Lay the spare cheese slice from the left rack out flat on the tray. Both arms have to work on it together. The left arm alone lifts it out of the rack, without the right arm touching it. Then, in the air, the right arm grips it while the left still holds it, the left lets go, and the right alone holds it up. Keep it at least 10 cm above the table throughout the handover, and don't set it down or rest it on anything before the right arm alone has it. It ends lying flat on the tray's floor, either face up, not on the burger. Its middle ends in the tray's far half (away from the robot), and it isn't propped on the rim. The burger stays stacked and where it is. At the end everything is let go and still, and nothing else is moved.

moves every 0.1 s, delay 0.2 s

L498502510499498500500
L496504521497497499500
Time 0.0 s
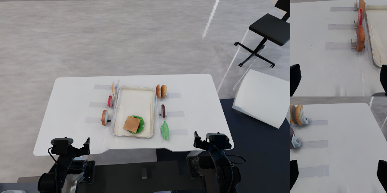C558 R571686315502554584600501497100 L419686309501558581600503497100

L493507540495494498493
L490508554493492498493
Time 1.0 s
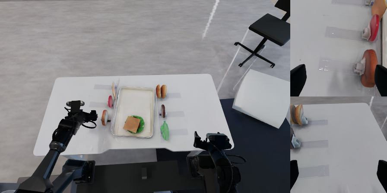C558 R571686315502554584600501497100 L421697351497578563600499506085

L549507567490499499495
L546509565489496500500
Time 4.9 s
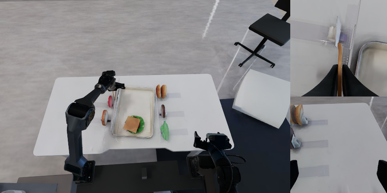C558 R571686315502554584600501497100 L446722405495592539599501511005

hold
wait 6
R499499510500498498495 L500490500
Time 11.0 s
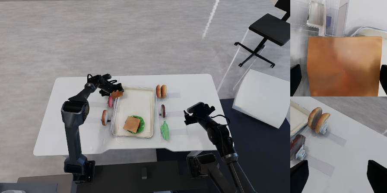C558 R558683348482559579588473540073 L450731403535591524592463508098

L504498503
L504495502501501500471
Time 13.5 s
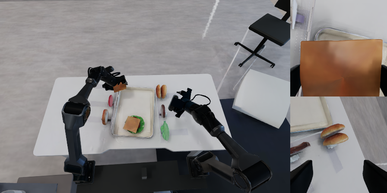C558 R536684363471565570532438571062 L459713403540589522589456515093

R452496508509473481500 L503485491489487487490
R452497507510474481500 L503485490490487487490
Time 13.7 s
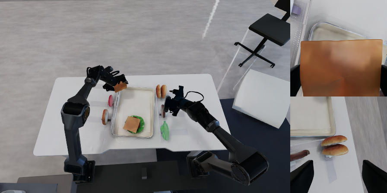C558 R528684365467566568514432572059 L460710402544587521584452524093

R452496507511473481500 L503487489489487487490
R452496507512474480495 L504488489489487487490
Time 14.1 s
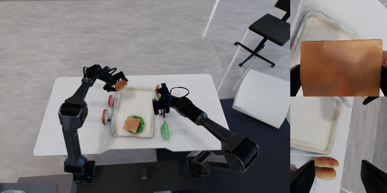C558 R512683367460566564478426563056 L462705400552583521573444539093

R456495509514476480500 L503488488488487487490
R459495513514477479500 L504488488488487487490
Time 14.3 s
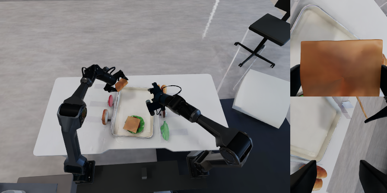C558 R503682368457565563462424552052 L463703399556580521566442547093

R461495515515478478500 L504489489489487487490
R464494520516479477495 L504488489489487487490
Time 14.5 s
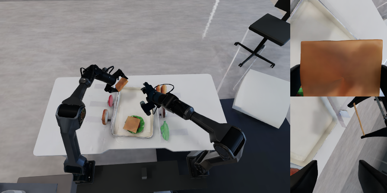C558 R495681370455564562448425539050 L464701398560577521559440555093

R467494523517480477495 L503488490489487487490
R473494524516483479495 L503489491490488488490
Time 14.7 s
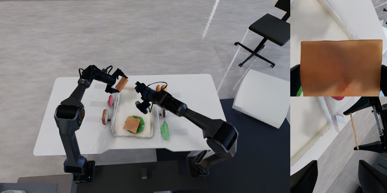C558 R488680373454563562435428525049 L465699396563575521551440561093

R478495523514486480500 L502490492491489489490
R486497519511490484500 L501493495493491492490
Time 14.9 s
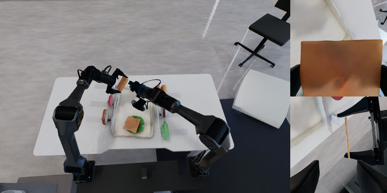C558 R482679377453562563426434510045 L466696395567571521543440567093

R491498514508492487500 L500495497494493493490
R497499508504495492500 L498498499496495496490
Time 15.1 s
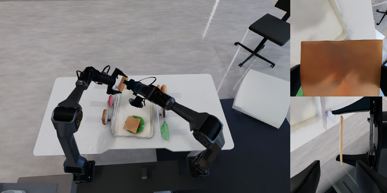C558 R477678381454561565420441499044 L467695393569569522536441572093

R500500503502498495500 L497500499498496497490
R503501500 L497501499498497498490
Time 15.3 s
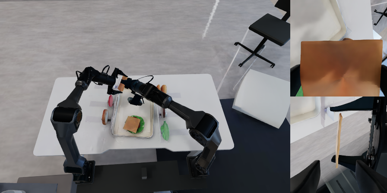C558 R475677383454560566417446492044 L467694393570567522533442574093

R503502499 L498501499
R504502499 L497501500
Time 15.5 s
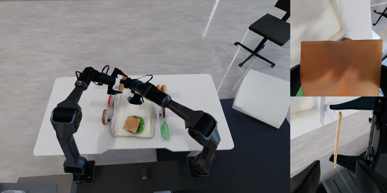C558 R475677384454560566416447490044 L467694393571567522531442575093

R504502499 L498501500
R503502499
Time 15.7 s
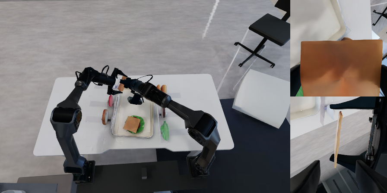C558 R475677384455560566416447490044 L467694393571567522531442576093

R502501499
hold
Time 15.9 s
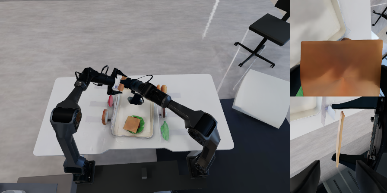C558 R475678384455561566415448490044 L467694393571566523530442576093

hold
hold
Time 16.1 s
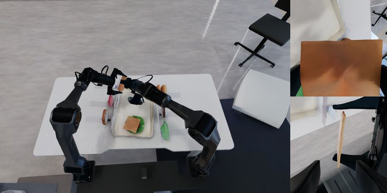C558 R475678384456561566415448491044 L467694393571566523529442576093

hold
R496504502498502502500
R492509505497503504500
R485518515497504505500
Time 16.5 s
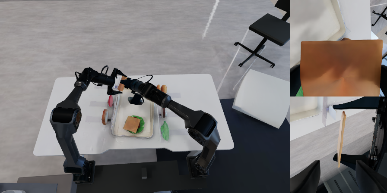C558 R475678384456561566415448491044 L467694393571566523529442576093

R479525524498503505500
R479522525499502504500
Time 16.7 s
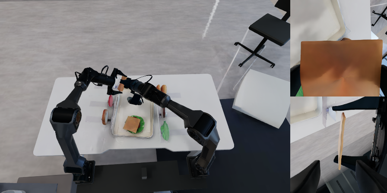C558 R475680384456562565416447494044 L467694393571566523529442576093

R483516521
R491506516
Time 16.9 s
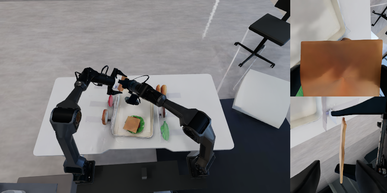C558 R471685387457563565416446497044 L467694393571566523529442576093

R495500511
R498496506502500502492
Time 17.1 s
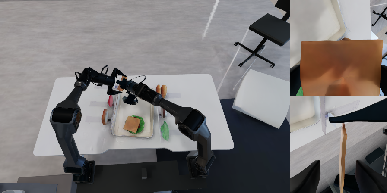C558 R468688390457563564416445497044 L467694393571566523529442576093

R499495503502500502492
R499495503501500502460
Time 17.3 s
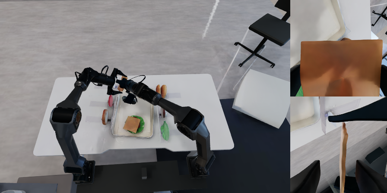C558 R468689391457563565416445498042 L467694393571566523529442576093

R499496503501499502464
R499496503501499502479
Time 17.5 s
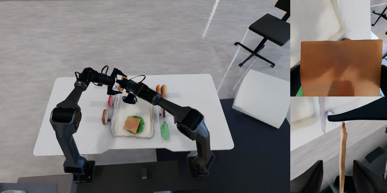C558 R468689391457563565416445498029 L467694393571566523529442576093

R501497503
R501497503
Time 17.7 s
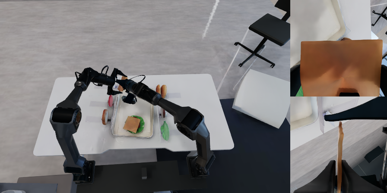C558 R467688391456562565417444497005 L467694393571566523529442576093

R501498503
R501498502
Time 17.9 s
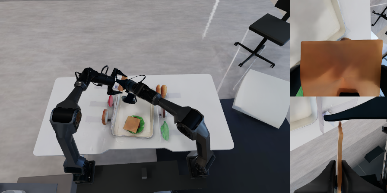C558 R467688391456562565417444498004 L467694393571566523529442576093

R501498502
R501498502
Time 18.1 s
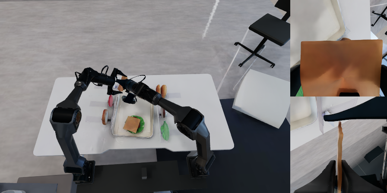C558 R467688391455562565418443497004 L467694393571566523529442576093

R501499501
R500499501
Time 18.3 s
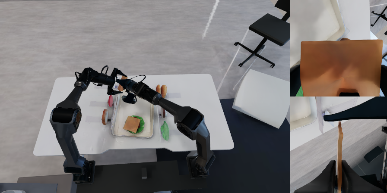C558 R467688391455562565418443497004 L467694393571566523528442576093

hold
hold
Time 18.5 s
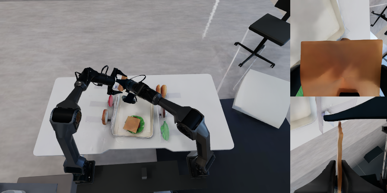C558 R467688391455562565418443497004 L467694393571566524528442576093

hold
L499500500500500501514
L499500500500500501508
L500500500500500500506
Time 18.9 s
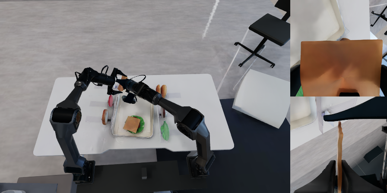C558 R467688391455562565418443497004 L467694393571566524528442576093

hold
hold
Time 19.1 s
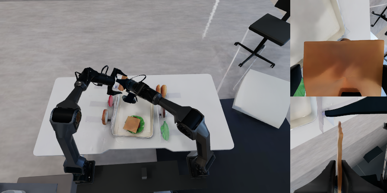C558 R468688391455562565417444496005 L467694393571566524529442576098

hold
L497497499
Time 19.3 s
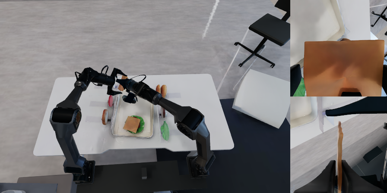C558 R468688391455562565417444496005 L467694393571566524529442576098

L495495498
L485486495
L478479491
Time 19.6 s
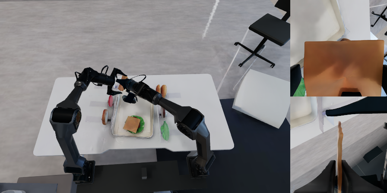C558 R468688392455562565417444496005 L466693393571566524528442576098

L463472483503498501500
L452467477506494501500
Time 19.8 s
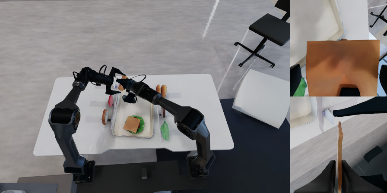C558 R468688392455562565417444497005 L464691393571566525528442576098

R501504499498502501496 L452471475507493502500
R503509499496503502496 L458479475507494502500
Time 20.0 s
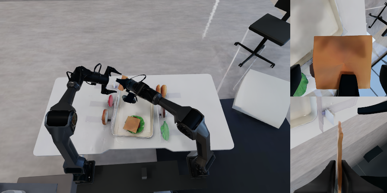C558 R468688392455561565417444497005 L457686391570566528526440576098

R508519499491507504496 L471488481505496502500
R512529499487509505496 L481493485504498502500
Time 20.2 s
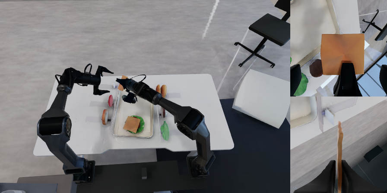C558 R468688392455561565418443498005 L448680387567565535522437574098

R517540499482513507496 L491498491
R519548498478515509496 L497501494
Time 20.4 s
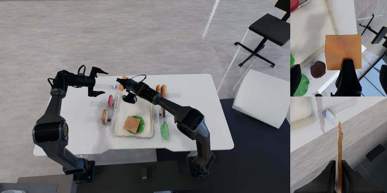C558 R469689392456563565419441502005 L443678384565565539521435573098

R520552497476517510496 L500502496
R520553497475517511496 L501502497
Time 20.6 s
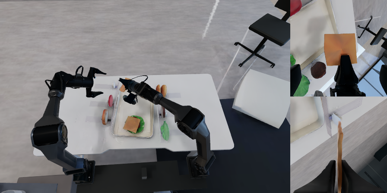C558 R471694392458567562422439513005 L442677383565565541520434572098

R520552497476517511496 L501502497
R520552497476517511496 L502502497
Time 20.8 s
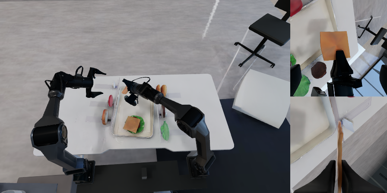C558 R475702392460572557427438528005 L442677382565565541521434572098

R515548497481514509496 L502502498
R511544496485511507496 L501501499
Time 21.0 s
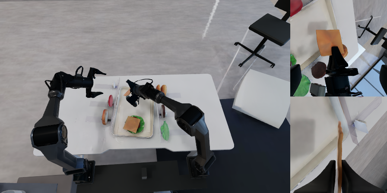C558 R478709392462577551434438543005 L442677382565565540521434572098

R505536496491506504496
R502530497495503502496
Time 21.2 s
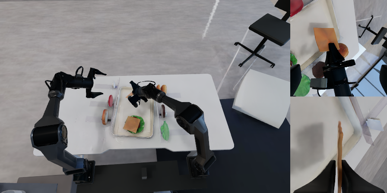C558 R481716392462580546440441554005 L442677382565565540521434572098

R501522498
R501517498
